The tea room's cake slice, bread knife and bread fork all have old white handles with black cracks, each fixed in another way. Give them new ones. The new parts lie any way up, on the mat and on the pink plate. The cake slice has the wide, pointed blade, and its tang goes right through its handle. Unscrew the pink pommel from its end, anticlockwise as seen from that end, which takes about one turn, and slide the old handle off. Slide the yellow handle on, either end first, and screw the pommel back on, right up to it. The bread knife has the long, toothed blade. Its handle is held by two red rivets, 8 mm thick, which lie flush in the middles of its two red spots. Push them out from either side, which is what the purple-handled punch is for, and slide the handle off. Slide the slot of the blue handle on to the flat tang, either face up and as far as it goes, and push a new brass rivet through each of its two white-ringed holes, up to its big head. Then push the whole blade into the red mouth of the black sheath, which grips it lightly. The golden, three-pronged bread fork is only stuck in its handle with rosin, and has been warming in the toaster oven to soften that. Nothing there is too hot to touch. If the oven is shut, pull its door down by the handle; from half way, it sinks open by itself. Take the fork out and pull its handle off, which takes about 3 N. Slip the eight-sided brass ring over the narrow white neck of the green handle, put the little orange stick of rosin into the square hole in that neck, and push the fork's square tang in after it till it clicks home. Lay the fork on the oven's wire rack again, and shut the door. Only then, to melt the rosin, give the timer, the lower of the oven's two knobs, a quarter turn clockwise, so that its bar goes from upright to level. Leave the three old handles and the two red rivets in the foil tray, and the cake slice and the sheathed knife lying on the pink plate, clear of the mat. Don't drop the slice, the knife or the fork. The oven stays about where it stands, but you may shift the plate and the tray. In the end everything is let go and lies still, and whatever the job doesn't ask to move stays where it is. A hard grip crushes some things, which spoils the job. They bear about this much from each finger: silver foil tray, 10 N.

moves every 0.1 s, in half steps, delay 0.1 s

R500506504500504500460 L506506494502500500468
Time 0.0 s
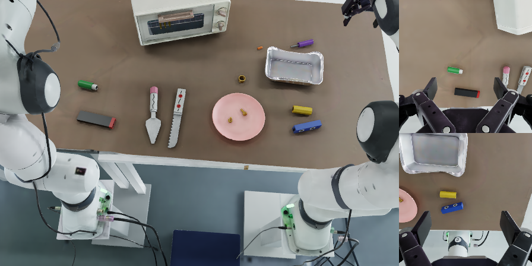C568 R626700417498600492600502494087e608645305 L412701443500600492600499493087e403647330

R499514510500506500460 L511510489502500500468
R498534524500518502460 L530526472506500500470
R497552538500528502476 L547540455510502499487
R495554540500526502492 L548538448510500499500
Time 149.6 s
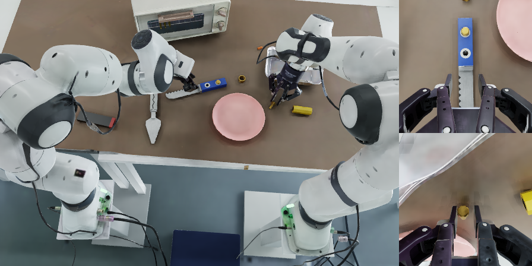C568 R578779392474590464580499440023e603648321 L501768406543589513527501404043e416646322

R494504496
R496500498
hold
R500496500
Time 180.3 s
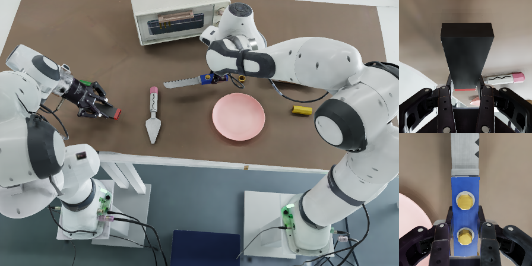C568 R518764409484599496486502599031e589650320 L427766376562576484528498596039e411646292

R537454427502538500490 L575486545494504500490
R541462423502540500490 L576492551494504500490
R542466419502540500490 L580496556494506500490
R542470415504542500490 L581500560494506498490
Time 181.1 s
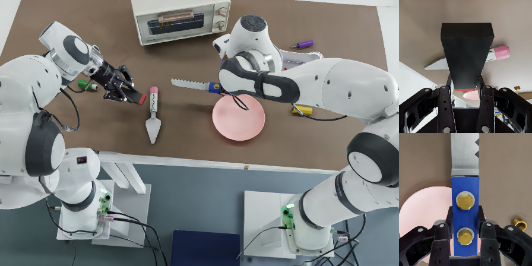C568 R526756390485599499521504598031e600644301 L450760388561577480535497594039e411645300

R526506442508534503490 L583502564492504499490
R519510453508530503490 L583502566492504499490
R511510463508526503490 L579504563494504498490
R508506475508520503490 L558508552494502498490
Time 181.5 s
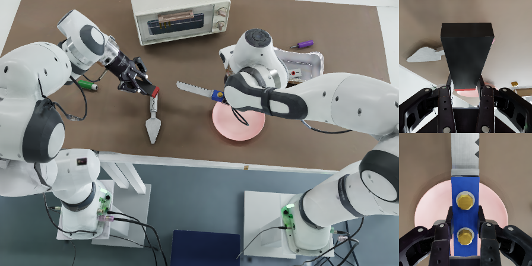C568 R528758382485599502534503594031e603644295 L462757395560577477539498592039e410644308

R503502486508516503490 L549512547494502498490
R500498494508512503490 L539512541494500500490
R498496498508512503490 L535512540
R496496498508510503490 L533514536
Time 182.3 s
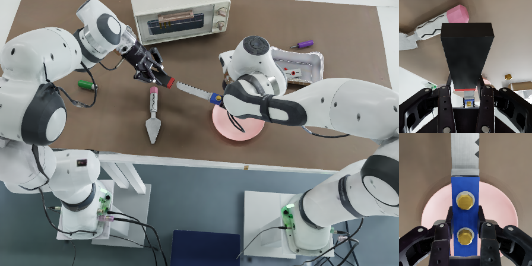C568 R527759381485599503539503592031e603644293 L473755402561575475541498591039e410645317

R496500502506506502490 L510520523496500504490
R494500504506506502490 L512520525
R494500506506506504490 L508522522
R496500506506506504490 L503522520496500504490
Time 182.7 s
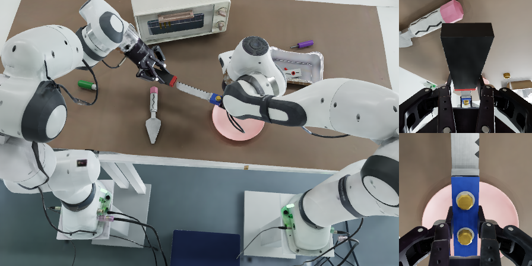C568 R526759381485599504539503592031e603644293 L475754403561575475541497591039e410645319

R496500506506506504490 L497524518496500504490
R498500506506506502490 L495524516496500504490
R498500506506506502490 L493524515496500504490
R500502504504506502490 L493524515496500504490
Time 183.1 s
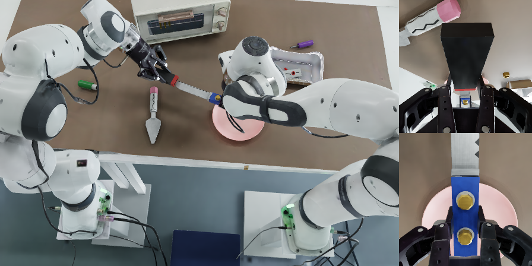C568 R525759381484599505540502592031e603644293 L476755404561575475541497591039e410645320

R504502502 L495520514496500504490
R506502502 L499514510
R504498502 L499508508
R502496502 L498504502
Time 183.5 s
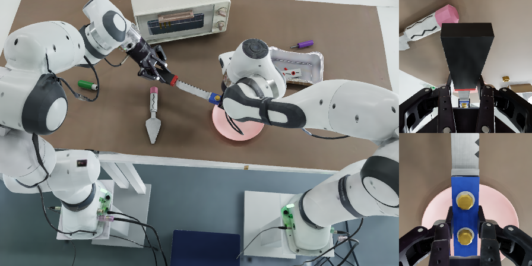C568 R526760381484599506542501591031e602644293 L475758406559576473542500591039e409646323

R502496500
R502496498 L498494496
R502496498 L498494496
R502496498 L496494496
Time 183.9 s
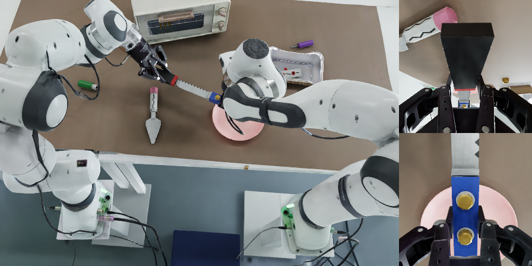C568 R526760382484598507542501591031e602644293 L476758406559576473542500591039e409646325

R502496498 L496494496
R502496498 L496494496
R502496498 L498494496
R502498498 L498496494
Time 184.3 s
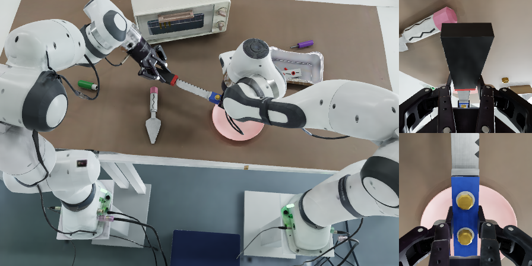C568 R526759382484598507542501591031e602644293 L475758406559576473541500591039e409646325

L498498494
R502500496 L498500494
R502502496 L497502492
R502502496 L498502494
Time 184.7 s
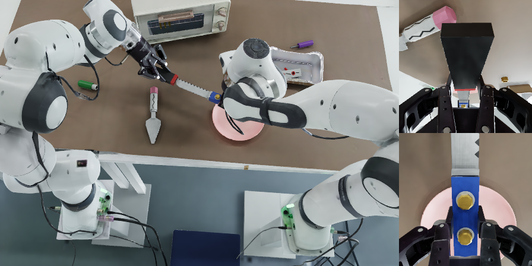C568 R526759382484598507542500591031e603644293 L475757406559576474541499591039e409646324

L498502494
hold
hold
hold
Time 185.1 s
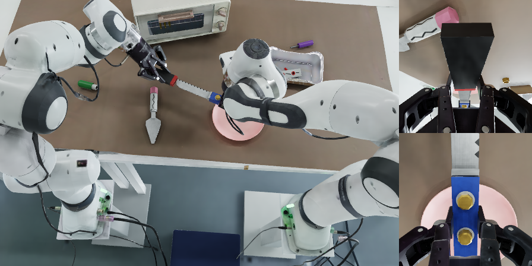C568 R526759381484599507542501591031e603644293 L475757405559576473541500591039e409646323

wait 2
R496496500
R494494500498500502490
R494496500
R494496500
R492496501
R492498501
R492498501
R492498501
R492498501
R492498501
R494498500
R496500500
R496500500
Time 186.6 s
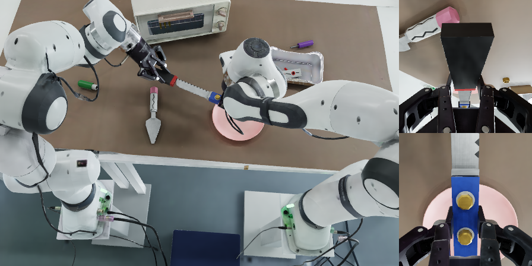C568 R525758381483598506543502590031e603644292 L475757405559576473541500591039e409646323

hold
hold
hold
hold
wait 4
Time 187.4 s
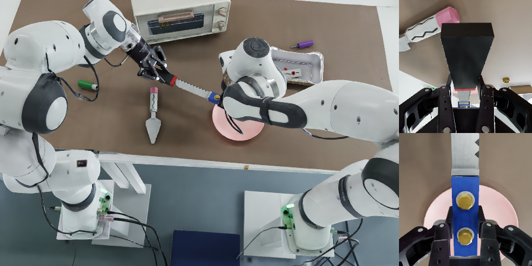C568 R525758381483598506542502591031e603644292 L475757405559576473541500591039e409646323

R500504502
R498506500
R498508496
R498508496
R498508496
R500508498
R500508500
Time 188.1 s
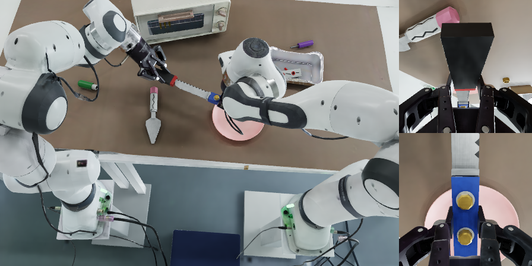C568 R525758381483598506542502591031e603644292 L475757405559576473541500591039e409646323

R500508500
R500508500
R500506500
R500506500
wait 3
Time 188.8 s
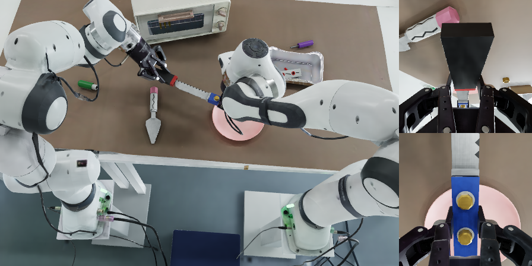C568 R525759380484598505542502591031e603644293 L475757405559576473541500591039e409646323

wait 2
R500496502
R500494502
R500494502
R500494502
R500494502
R500494502
R500494502
R500494500
R500494500
R500494500
R500494500
R500494500
R500494500
R500494500
R500494500
R500494500
R500496500
R498498500
R498502500
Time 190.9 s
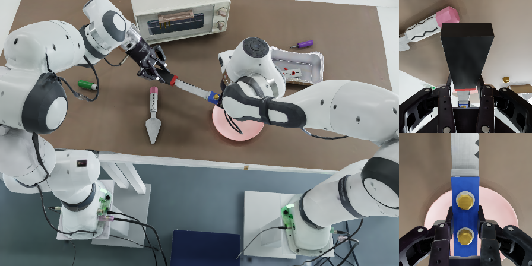C568 R524758381483598506542502591031e603644293 L475757405559576473541500591039e409646323

R496502500
R492502503
R490502503
R486502505
R482504507
R479504510
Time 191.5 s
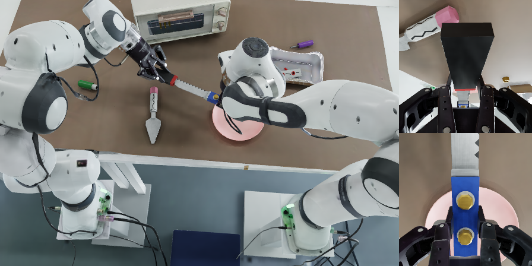C568 R524758381483598506543502590031e603644293 L475757405559576473541500591039e409646323

R477506512
R477508512
R479510512
R479512512
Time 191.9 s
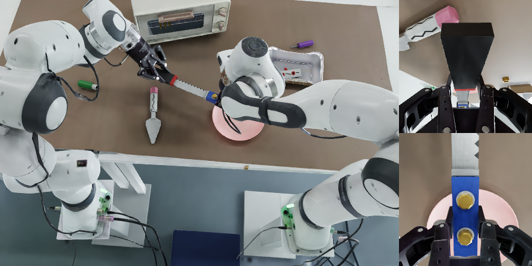C568 R522757381482598507543502590031e603644293 L475757405559576473541500591039e409646323

R483514511
R485514511
R487514511
R487514511
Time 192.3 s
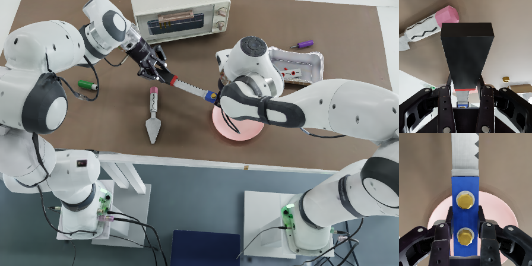C568 R521757382482598507543502590031e602644294 L475757405559576473542500591039e409646323

R489514509
R494514506
R500512504
R504508502
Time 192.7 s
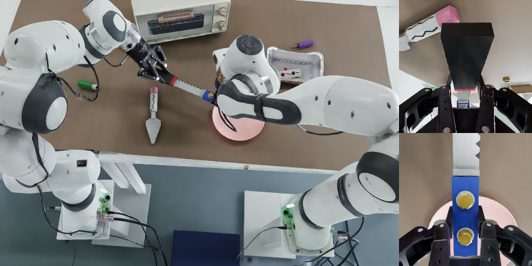C568 R519758383482598506542502591031e600644296 L475757405559576473542500591039e409646323

R506504500
R508502497 L502498504
R508502497 L502498504
R508502497 L502498504
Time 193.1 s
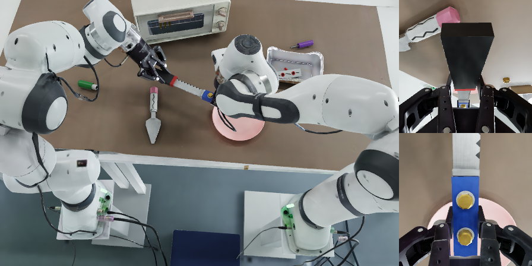C568 R519758383483598506542502591031e600644297 L475758405559576473541500591039e409646323

R508502497 L500498504
R508502497 L500498504
R508502497 L500498504
R508502497 L500498504
R508502495
R504502498
R500502500
R486502505
R475502510
R459502517
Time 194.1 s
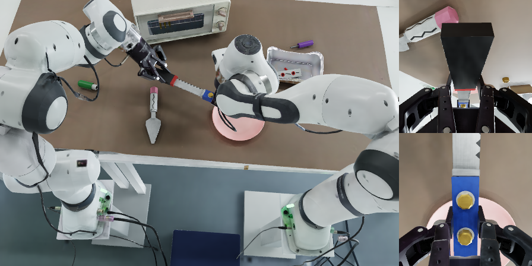C568 R519758383483598506542501591031e599644297 L475758406559576473541499591039e409646324

R444502524
R430504531
R422504536
R418504536
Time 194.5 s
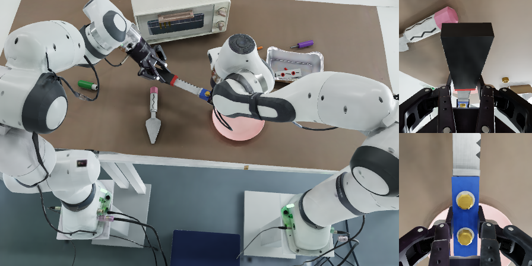C568 R515759386484599507543501590031e597644300 L475757406559576474541499591039e409646324

R418504536
R418502536
R420502534
R422500532
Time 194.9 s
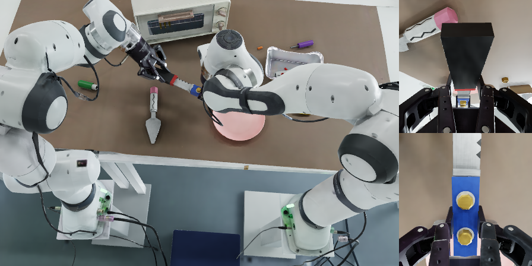C568 R507759390484598507542500591031e593646307 L475757406559576474541499591039e409646324

R428500529 L502500496
R434500525 L502500496
R447500518 L502498496
R451500516 L502498496
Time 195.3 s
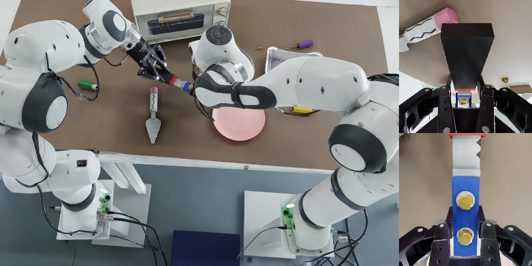C568 R501760393484598507542501591031e590647312 L475758406559576474541499591039e409646324

R455498513 L502498496
R455498513 L502498496
R455498513 L502498496
R459500513
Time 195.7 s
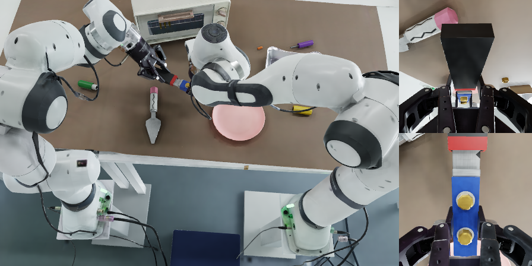C568 R498760394484598506542501591031e588648314 L475757406559576474541499591039e409646324

R461500513
R461500511
R465500509
R468500506
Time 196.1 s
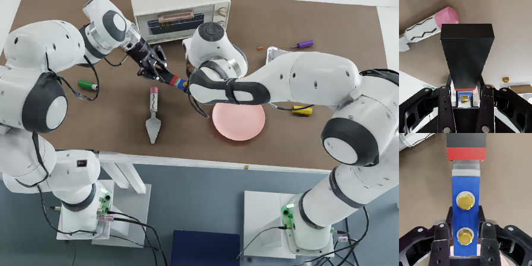C568 R497760395484598506542501591031e587649315 L475757406559576473542500591039e409646324

R470500506
R472500504
R472500504
R472500504
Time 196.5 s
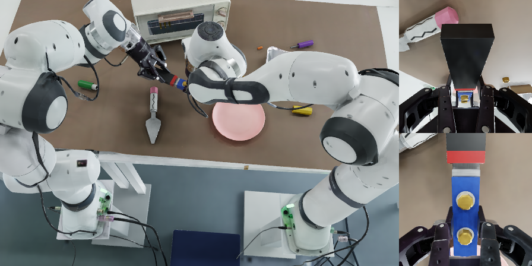C568 R496759395484598506542501591031e587649316 L475757406559576473542500591039e409646324

R476500506
R484500505
R486500505
R488502503
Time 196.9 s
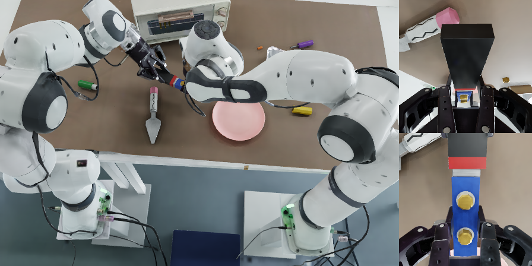C568 R494759395484599505542502591031e586650317 L475757406559576473541500591039e409646324

R488502503 L504500498
R490500501 L506500498
R490500501 L506498498
R490500501 L506498498
R490500501 L506498498
R490500501 L506498498
R490500501 L506498498
R490500501 L506498498
R490500501 L506498498
R490500501 L506498498
R490500501500500504518 L506498498
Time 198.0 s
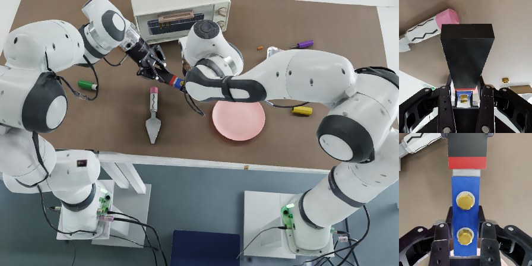C568 R494760395484599505542502591031e585650317 L474757406559576473541500591039e409646324

R490500501500500504518 L506498498
R490500501500500504518 L506498498
R492500501500500504512 L506498498
hold
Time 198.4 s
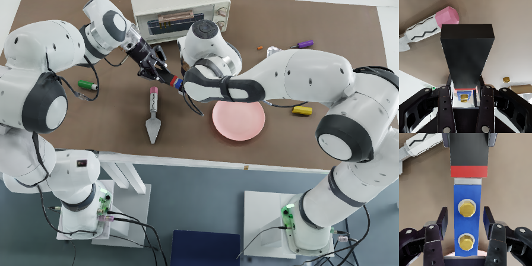C568 R492760396483598506541502591048e585650318 L476757405559576473542500591039e409646324

R508500499 L496500504
R512498499 L494500504
R512498497 L494500504
R510498497 L494500504
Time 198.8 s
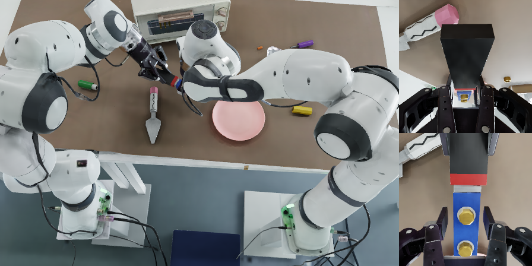C568 R492760396483598506542502591048e585650318 L476757405559576473542500591039e409646324

R510498495 L494500504
R510498495 L494500504
R510492495 L504500498
R512484495 L514502493
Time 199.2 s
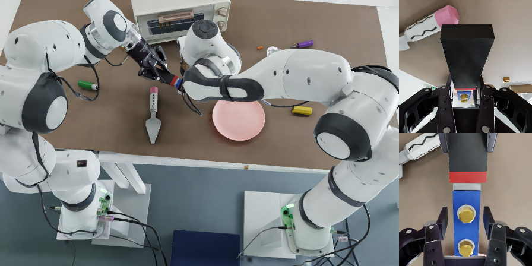C568 R492760396483598505543503590048e585650318 L476757405559576473542500591039e409646324

R516466493 L540504477
R522450492 L566506463
R523452490 L565508459500502502490
R539450487 L573510451
